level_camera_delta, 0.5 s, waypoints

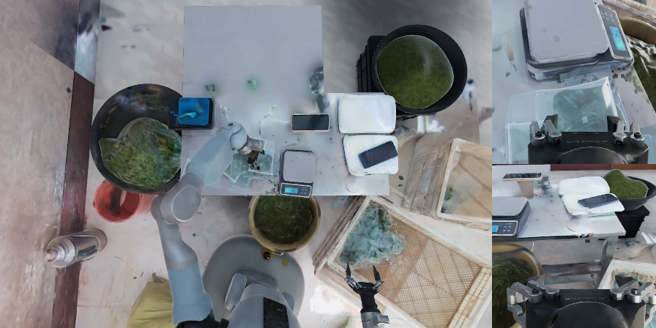R 459 1120 -301, 8 59 80, 100 -1 -9, 104. L 57 1201 132, 39 89 -23, -30 -12 -95, 69. Camera 1253, -1 99 10, 100 1 0

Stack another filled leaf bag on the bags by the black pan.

L500500500500500500490
